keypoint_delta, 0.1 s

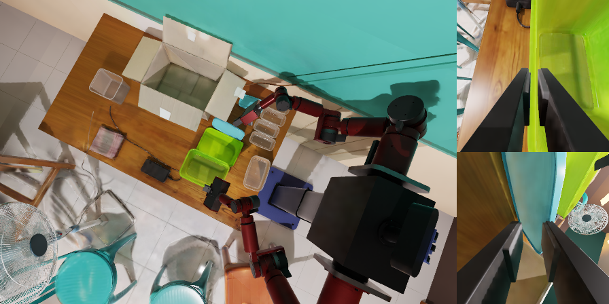R 42 1190 299, -72 59 -37, -29 -74 -61, 20. L -112 1214 -41, -51 82 25, 41 -3 91, 7. Camera 1305, 0 99 12, 100 0 0

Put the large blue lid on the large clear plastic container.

R500499500505513510495488490 L501501501499500495503500504
